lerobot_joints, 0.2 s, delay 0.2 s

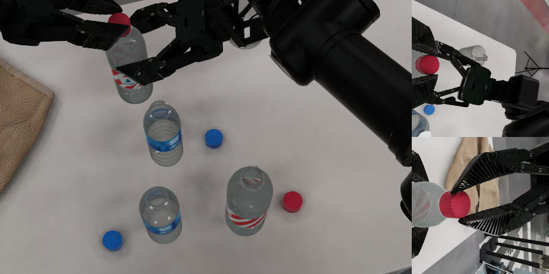R joints -60 -14 55 -37 -27 2 55, 632 14 122, 23 85 -48, 97 -26 0, 59. L joints -73 20 -61 -50 27 19 -64, 629 4 205, 10 -78 -61, -99 -12 0, 30. Camera 154 7 824, 40 -11 -91, -26 -96 0
{"right_j1.pos": -60.5, "right_j2.pos": -14.0, "right_j3.pos": 55.5, "right_j4.pos": -37.4, "right_j5.pos": -27.1, "right_j6.pos": 1.7, "right_j7.pos": 54.8, "right_grip.pos": 63, "left_j1.pos": -72.5, "left_j2.pos": 20.1, "left_j3.pos": -61.4, "left_j4.pos": -50.3, "left_j5.pos": 26.8, "left_j6.pos": 19.1, "left_j7.pos": -63.9, "left_grip.pos": 32}

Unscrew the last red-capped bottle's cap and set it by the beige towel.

{"right_j1.pos": -60.4, "right_j2.pos": -14.1, "right_j3.pos": 55.5, "right_j4.pos": -37.7, "right_j5.pos": -27.2, "right_j6.pos": 1.8, "right_j7.pos": 54.8, "right_grip.pos": 55, "left_j1.pos": -70.2, "left_j2.pos": 23.6, "left_j3.pos": -60.0, "left_j4.pos": -60.0, "left_j5.pos": 29.1, "left_j6.pos": 27.1, "left_j7.pos": -56.9, "left_grip.pos": 20}
